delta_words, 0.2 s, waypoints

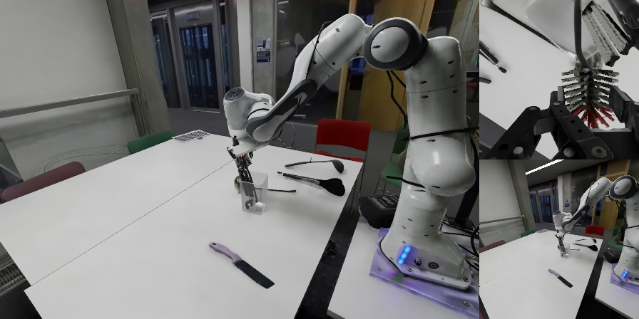R 3 420 942, 8 89 46, -94 22 -27, 52. Camera 657, -2 41 91, 100 5 0

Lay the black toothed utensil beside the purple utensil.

R left 7 down 18 away 14 tipleft 1 close 1
